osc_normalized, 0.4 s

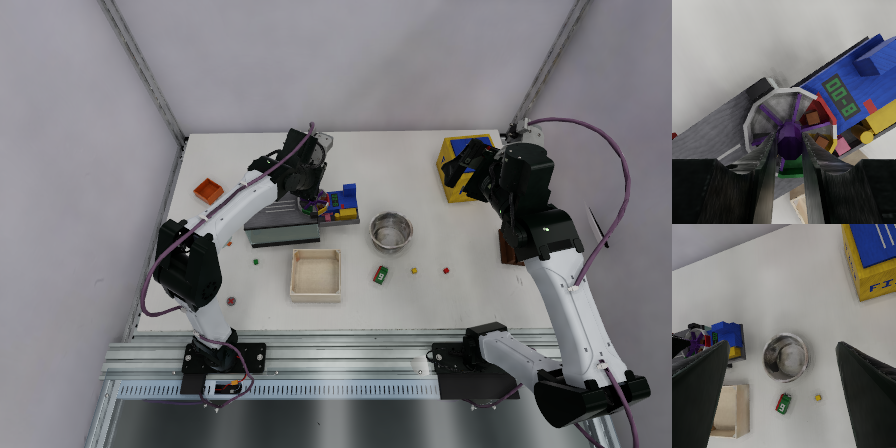R 307 -243 359, 93 8 -37, -7 -92 -38, 85. L 393 90 178, 57 -28 -77, -45 -90 0, 18. Camera -177 15 966, 51 2 -86, 0 -100 -2

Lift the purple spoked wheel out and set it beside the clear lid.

[0.000, 0.000, 0.000, 0.000, 0.000, 0.000, -1.00, -0.036, 0.022, 0.221, -0.069, -0.108, 0.004, 1.00]
